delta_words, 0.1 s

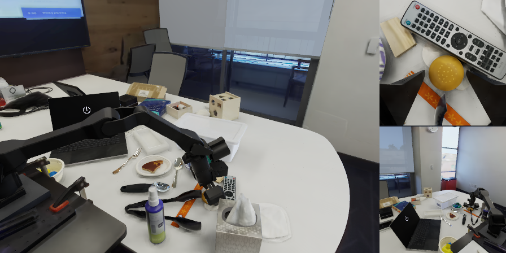R 78 597 629, 29 95 10, 32 0 -95, 84. Camera 616, 0 45 89, 100 0 0

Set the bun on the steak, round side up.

R left 1 down 1 tipaway 0 close 5
